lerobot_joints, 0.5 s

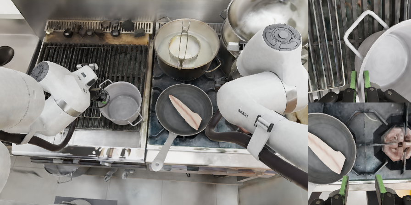R joints 17 -23 -4 -150 -6 137 18, 432 -216 271, 17 0 -98, 0 -100 0, 39. L joints -4 2 -1 -152 -48 163 42, 456 269 111, 21 -23 -95, -3 -97 23, 9. Camera 71 -7 928, 43 6 -90, 7 -100 -3
{"right_j1.pos": 16.9, "right_j2.pos": -22.7, "right_j3.pos": -4.5, "right_j4.pos": -150.0, "right_j5.pos": -5.5, "right_j6.pos": 137.0, "right_j7.pos": 18.5, "right_grip.pos": 46, "left_j1.pos": -4.4, "left_j2.pos": 2.3, "left_j3.pos": -0.8, "left_j4.pos": -152.5, "left_j5.pos": -48.1, "left_j6.pos": 163.4, "left_j7.pos": 42.3, "left_grip.pos": 11}

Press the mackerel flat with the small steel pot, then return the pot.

{"right_j1.pos": 17.0, "right_j2.pos": -22.7, "right_j3.pos": -4.5, "right_j4.pos": -150.0, "right_j5.pos": -5.5, "right_j6.pos": 137.0, "right_j7.pos": 18.5, "right_grip.pos": 45, "left_j1.pos": -4.7, "left_j2.pos": 4.8, "left_j3.pos": -1.3, "left_j4.pos": -150.7, "left_j5.pos": -51.3, "left_j6.pos": 167.2, "left_j7.pos": 44.0, "left_grip.pos": 0}
